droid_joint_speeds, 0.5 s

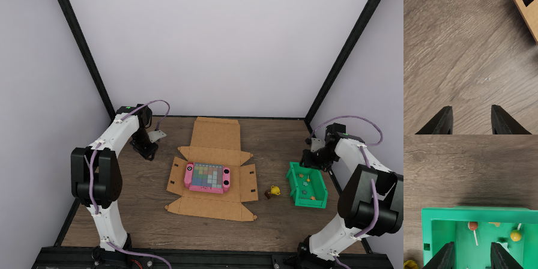R joints -20 96 73 -50 -11 -13, 354 -395 105, 32 9 -94, -7 -99 -12, 26. L joints -5 108 95 -74 3 35, 364 269 128, 5 -5 -100, -64 -77 1, 28. Camera -130 48 804, 68 0 -73, 2 -100 1

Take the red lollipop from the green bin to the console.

[-0.01, 0.03, -0.09, 0.12, -0.02, -0.01, 0.71, 0.00, 0.00, 0.00, 0.00, 0.00, 0.00, 0.68]
